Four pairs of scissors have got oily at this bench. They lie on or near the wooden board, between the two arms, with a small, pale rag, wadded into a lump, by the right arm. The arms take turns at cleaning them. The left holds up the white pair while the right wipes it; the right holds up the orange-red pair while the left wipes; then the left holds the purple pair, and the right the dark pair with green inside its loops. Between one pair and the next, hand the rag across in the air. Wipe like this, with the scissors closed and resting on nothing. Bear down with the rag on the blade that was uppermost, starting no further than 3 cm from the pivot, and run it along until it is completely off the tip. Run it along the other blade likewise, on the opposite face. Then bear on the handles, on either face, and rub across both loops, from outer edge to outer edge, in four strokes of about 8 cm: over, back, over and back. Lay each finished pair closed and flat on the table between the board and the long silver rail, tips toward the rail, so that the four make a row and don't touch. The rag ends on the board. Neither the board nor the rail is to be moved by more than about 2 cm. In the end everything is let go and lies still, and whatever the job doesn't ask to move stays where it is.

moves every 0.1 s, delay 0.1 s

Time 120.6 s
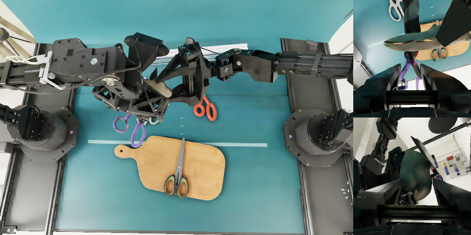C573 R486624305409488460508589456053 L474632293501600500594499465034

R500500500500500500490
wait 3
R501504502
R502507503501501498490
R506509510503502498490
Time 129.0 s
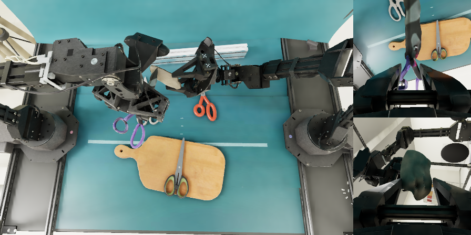C573 R493638320408468479471595486053 L474632293501600499594499465032

R510499524499504497490
R509502523499504497490
R509504522499504497490
R509505514498503497490 L500500500498498500490
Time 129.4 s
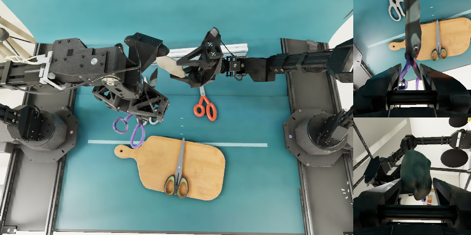C573 R496636327406469483471595487053 L474632293501600499594499465032

R510505508498502496490 L500502500496495502490
R515506503498501495490 L500503500492490503490
R520506501498500495490 L501504500489485505490
R523507502498500494490 L502504500488483506490
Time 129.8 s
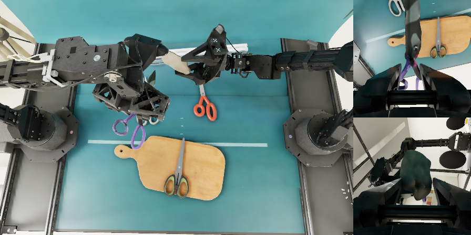C573 R500636329405472484474595486053 L474633292498600493596500471032

R524506501498500494490 L502504500487482506490
R524506500498501494490 L502504500486482507490
R524506499498501494490 L502504499486482507490
R524507498498500494490 L502504499486483508490
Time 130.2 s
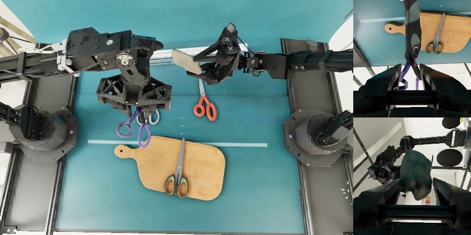C573 R508635328404475484478596485053 L475635292493597477600505491032

R523506497499500495490 L501504498486483509490
R522505495499500495490 L501504498486484510490
R521505493499499495490 L501504498486484511490
R519504490499498495490 L500505498486484512490
